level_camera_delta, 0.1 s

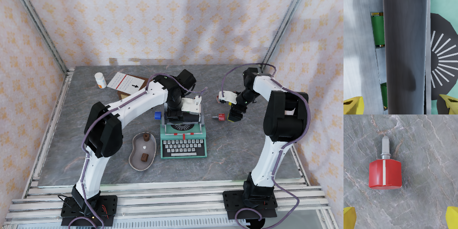R 289 800 562, -28 95 11, 22 -5 97, 76. L 38 729 501, 18 95 24, -3 25 -97, 58. Camera 866, 1 83 56, 100 -1 0

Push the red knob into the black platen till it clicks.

R489498487495499503501 L488522500497498506499
